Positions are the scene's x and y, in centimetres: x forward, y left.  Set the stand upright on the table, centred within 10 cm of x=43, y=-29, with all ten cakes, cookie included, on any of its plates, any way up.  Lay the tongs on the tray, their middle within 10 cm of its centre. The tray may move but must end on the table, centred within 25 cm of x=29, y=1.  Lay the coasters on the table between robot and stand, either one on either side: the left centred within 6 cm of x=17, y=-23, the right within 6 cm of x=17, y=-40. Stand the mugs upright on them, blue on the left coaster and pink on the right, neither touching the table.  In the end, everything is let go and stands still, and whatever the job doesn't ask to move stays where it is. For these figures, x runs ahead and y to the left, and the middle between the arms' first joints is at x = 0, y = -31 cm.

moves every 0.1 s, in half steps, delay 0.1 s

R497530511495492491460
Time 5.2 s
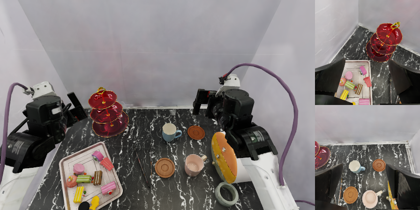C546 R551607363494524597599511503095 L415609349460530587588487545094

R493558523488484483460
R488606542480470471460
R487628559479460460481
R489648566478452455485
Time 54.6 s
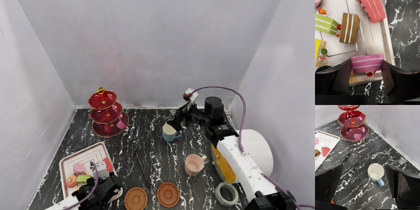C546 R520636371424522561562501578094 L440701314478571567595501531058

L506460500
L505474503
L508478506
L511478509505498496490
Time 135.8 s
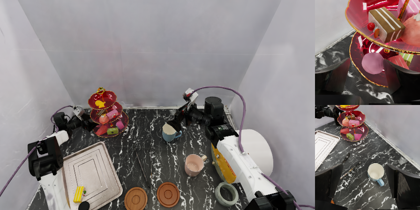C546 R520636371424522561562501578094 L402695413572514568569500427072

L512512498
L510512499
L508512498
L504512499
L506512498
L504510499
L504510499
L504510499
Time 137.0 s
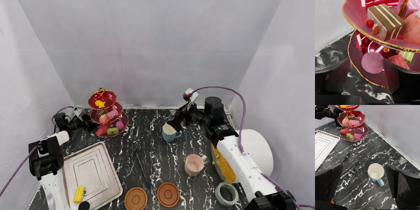C546 R520636371424522561562501578094 L403697413572514568568500427072

hold
L487478485
L476458470500496500500
L463444436500482500500
L453420410503470501500
L448402380504456505500
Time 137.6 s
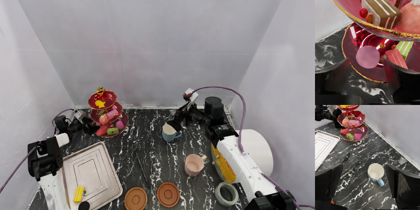C546 R520636371424522561562501578094 L403699404570517569571493430072

L445398370504448511500
L469418361495448516500
L490440359487452519500
L504464356476456518500
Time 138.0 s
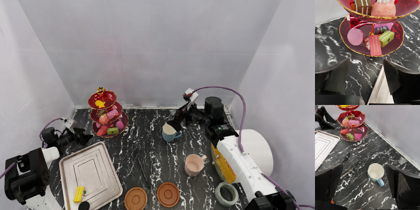C546 R520636371424522561562501578094 L400689380553523582585493448072

L507490349467458516500
L507508353462460514500
L509518355460462512500
L510524363459464511500
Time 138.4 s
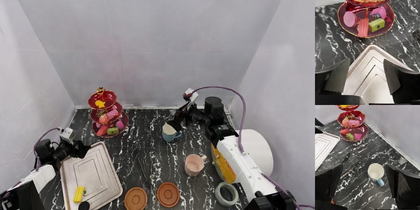C546 R520636371424522561562501578094 L404686358535537586593493465072

L512528364459466509500
L514530370460470506500
L516532371459472504500
L518532375459472504500
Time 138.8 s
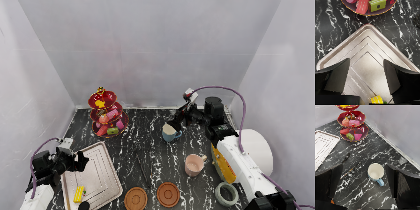C546 R520636371424522561562501578094 L406686340521550584598495479072

L520534375461472502500
L520534375461472502500
L518536375461472502500
L518534375458472500500
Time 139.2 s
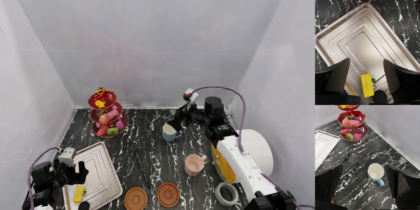C546 R520636371424522561562501578094 L410687324510560580599496490072

L517536373458470500500
L516534371458470500500
L514528370461468502500
L511522373463468503500
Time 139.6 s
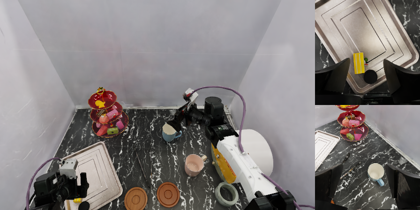C546 R520636371424522561562501578094 L414690308503570571600496499072

L506514379466468504500
L498504400472468505500
L492496419479468507500
L484492442485470507500
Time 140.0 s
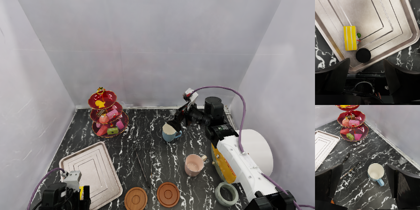C546 R520636371424522561562501578094 L419694294500580559600497505072

L481488458492472507500
L475484474499474504500
L476482484503478503500
L481482491505484503500
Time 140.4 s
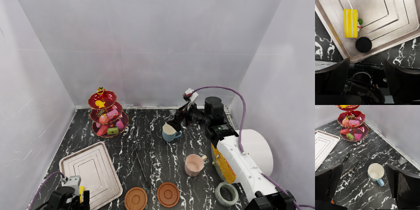C546 R520636371424522561562501578094 L419695289495584555599498512072

L486480496506490505500
L486480496506492505500
L487480498506492505500
L489482497505494503500
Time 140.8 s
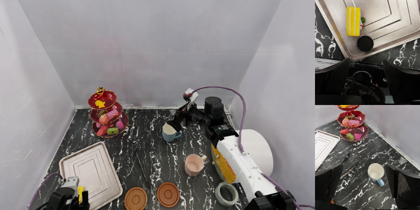C546 R520636371424522561562501578094 L418694289493583555599499515072

L491490499
L496496499
hold
hold
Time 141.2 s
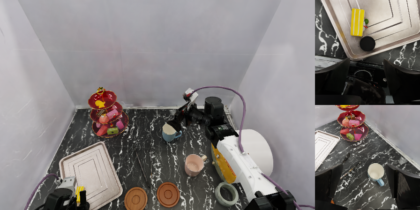C546 R520636371424522561562501578094 L417693288491582556598499518072

hold
hold
L507516529504508501500
L512532559508514500500
L506556572508510500500
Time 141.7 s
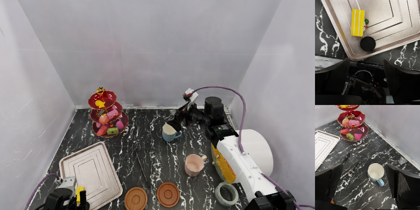C546 R520636371424522561562501578094 L416693290491581558599500516072

L501576569504508499500
L502582546503506497500
L505582528505504496500
L508574512503504495500
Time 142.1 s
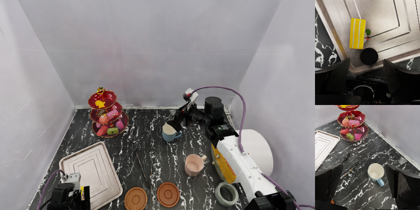C546 R520636371424522561562501578094 L415704296488582556598502517072

L508566504
L509534501501502496500
L506508498
L506500500
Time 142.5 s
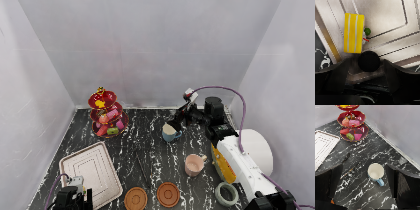C546 R520636371424522561562501578094 L415710295489582556599502517072

L506500500
L506500500499502496460
L506498500499502496460
L506498500499502496460
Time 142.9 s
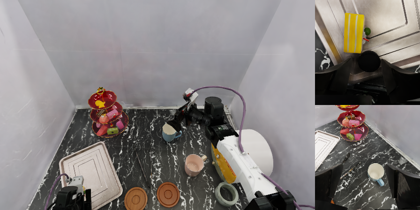C546 R520636371424522561562501578094 L415710296489582557599502517047

L506502498499500496460
L504502499499500498460
L504502499499500498460
hold
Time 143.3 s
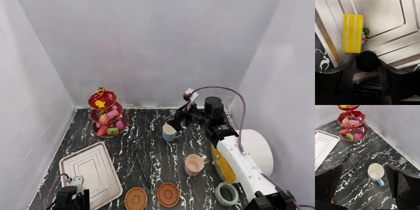C546 R520636371424522561562501578094 L415710295490582556599501516047

hold
L501474496
L501448491
L501430491
L501432489
L500466485
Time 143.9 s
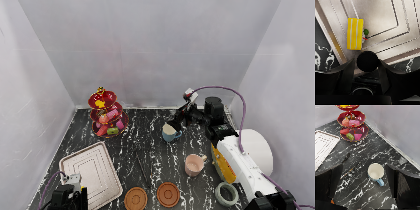C546 R520636371424522561562501578094 L415700296491580559599500516047

L500490485494498502490
L500504487494498502490
L500504494
L495502497
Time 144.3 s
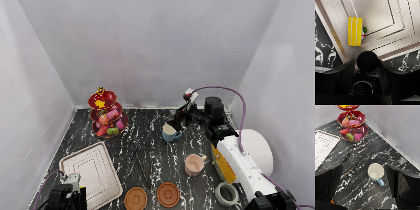C546 R520636371424522561562501578094 L417699294492582557599499515047

L494500500
L494500500
L496500499
hold
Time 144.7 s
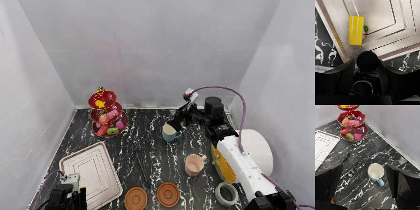C546 R520636371424522561562501578094 L416699294490582556599500517047

hold
hold
hold
L508466554518496498490
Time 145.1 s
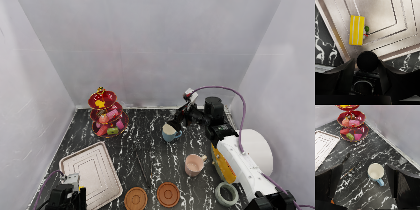C546 R520636371424522561562501578094 L416699294490582556599501517047

L515432608535492498490
L527402653541490498490
L532384676547490498490
L534382676544490501490
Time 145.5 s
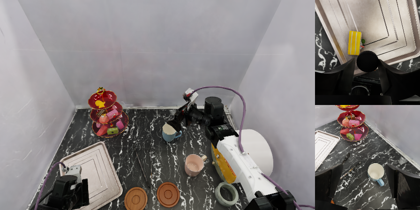C546 R520636371424522561562501578094 L419690307488578562598500518047

L533384668542490501490
L529384661540490502490
L527388655539490503490
L526390651535490504490
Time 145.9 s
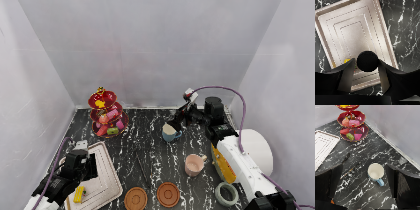C546 R520636371424522561562501578094 L424677331484570570598501521047

L525388647535492506490
L525386647535492506490
L524390643533492506490
L523392642531494507490
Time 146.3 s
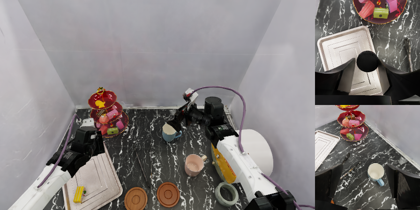C546 R520636371424522561562501578094 L429663352480561577597501525047

L523392642530494508490
L523400633526494509490
L521404628522494510490
L516422604516496510490
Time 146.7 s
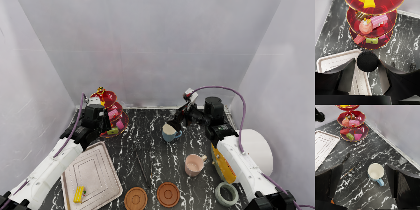C546 R520636371424522561562501578094 L434649375476551582596500528047

L509440583507498510490
L500464552500498508490
L494474535496498508490
L487484546495496506490
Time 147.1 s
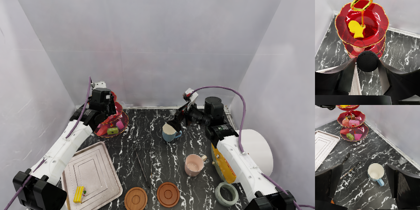C546 R520636371424522561562501578094 L437642387474547584596500529047

L484486564495496506490
L478498591501490504490
L465512603505486503490
L461534590507486502490
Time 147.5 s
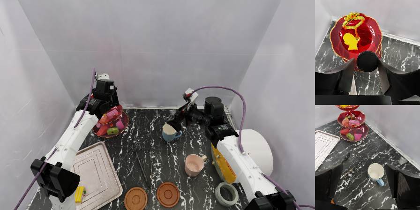C546 R520636371424522561562501578094 L438640401472546584595500531047

L464542572510488499490
L473530540510492499490
L478512524512494498490
L484504509508496500490
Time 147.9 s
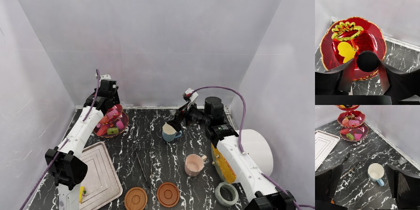C546 R520636371424522561562501578094 L435649408468547583594501535047

L489496499503498501490
L492490494500500500526
L494490494500500500526
L494490494500500500525
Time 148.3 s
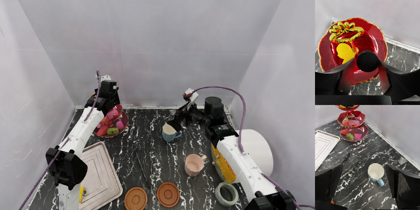C546 R520636371424522561562501578094 L433649409466545583593501537068

L498492492
L498494494
L500494494
L503494495
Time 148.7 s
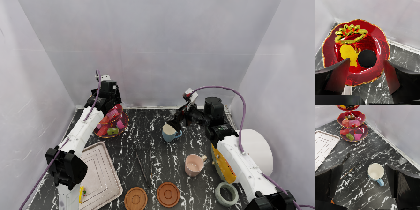C546 R520636371424522561562501578094 L433649409465545582592502538071

L503494495
L503496495
L503494495
L503494495
L503494495
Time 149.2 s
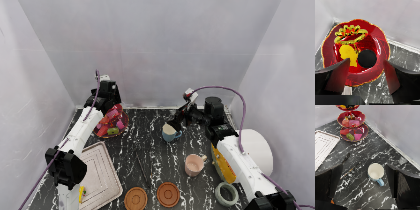C546 R520636371424522561562501578094 L433649409467546583593501537071

L499494496
L497494497
L497496499
L497496499
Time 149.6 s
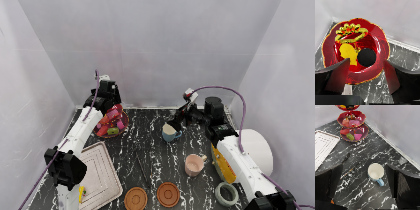C546 R520636371424522561562501578094 L433649408468546583593501536071

hold
L496496501
L496498501
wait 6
R490518488497506499500 L499480496
R478536476495510497500 L501462491
R464566457490520495500 L508440460503504501500
R451578444489524493500 L515422433504510501500
R451578442491532492500 L508436426504524501500
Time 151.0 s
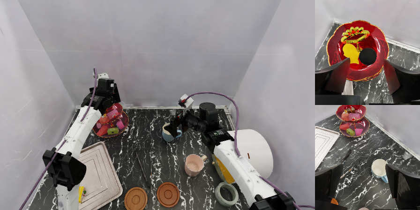C546 R514647365427529562566503575094 L433643404468546583594500535071

R457574450493538492500 L503446430509540501500
R464574457494542494500 L491464465515550500500
R465576461492544494500 L484478503520556498500
R467580460492546494500 L477484534525558499500
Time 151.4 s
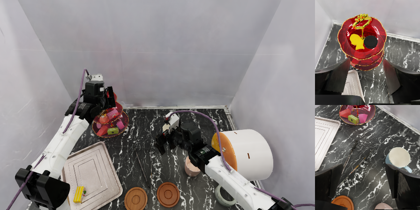C546 R504662353437539567573503568094 L432635391485543589598499518071

R465578461492546494500 L482492543525560499500
R462584459492548494500 L493490544527564498485
R460594458490550495500 L497480539529566497485
R462602459489550493500 L495470537531566499489
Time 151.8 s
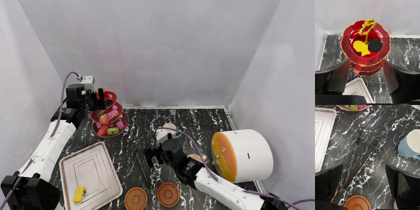C546 R494675343450547573583502556094 L424638396506537593600496495057

R469600460489550493500 L494466533533566498500
R482576474492544496500 L493470531531566499500
R491554486496540499500 L493486531529566497500
R503524501501530502500 L494504533523564499500
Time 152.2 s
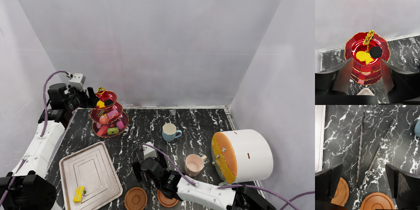C546 R487691334463555575590500544094 L419631398530523592595496470057

R507504510503524503500 L494512535519560500500
R508492512503516503500 L499506532517552501500
R505492511503512501500 L501492525519544500500
R505492509502508499500 L507484517517532501500
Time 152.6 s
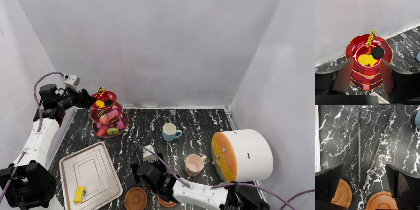C546 R488692334468554578593500538094 L417634401550519585587497450057

R502494508502508499500 L506488513513522500500
R502496508 L505494515509514501500
R503502503 L499500517506510500500
R504504501 L495502518506506500500
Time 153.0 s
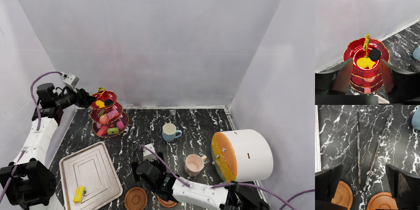C546 R488691335470553580594501535094 L418632401555516582583498444057

R504504499 L495504518504506501500
L493506517
L493508513
L497504505
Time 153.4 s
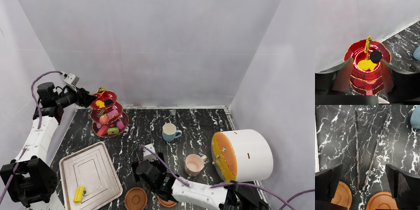C546 R488691335471554579594500534094 L418633403557514581582499442057

hold
L501496497
L501496497
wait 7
R474498525505496511500
R450498549512494519500
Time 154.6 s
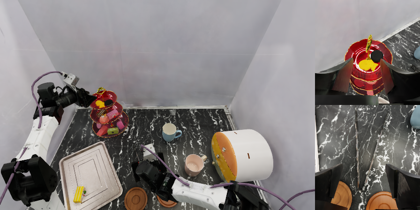C546 R488691335471553580594500534094 L418633403557514581581500442057

R451530553512494517500
R462556552508494512500
R480564531505496509500
R493568513503496503500
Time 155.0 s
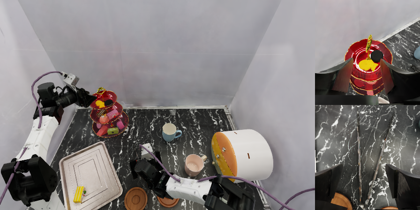C546 R483700342469550581594503534094 L418633403557514581581500442057

R504562501500496500500
R505552496499496498500
R505534494497496497500
R508522491496498495500
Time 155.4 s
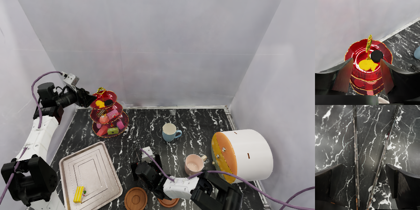C546 R484708342470552580594502534094 L418633403557514581581500442057

R506514492496498495460
R506512492496498495460
R506512492496498495460
R506512494497498497460
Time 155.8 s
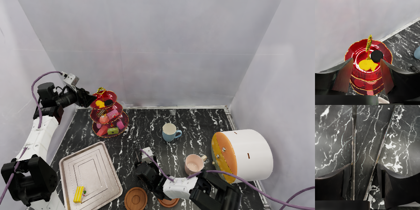C546 R484708342470552580594501534052 L418633403557514581581500442057

R506512494497498497460
R506512494497498497462
R504510492497496497481
R504510492497496497484
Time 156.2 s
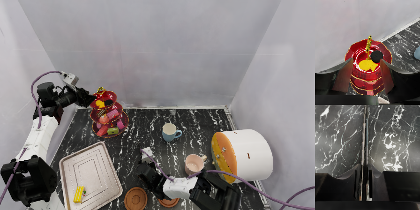C546 R484708342470552580594501534017 L418632403557514581582500442057

R505510494497498497484
R504510492497498497484
R504510492
R505510494
R506492494
R506472494
R506448494
R505424496
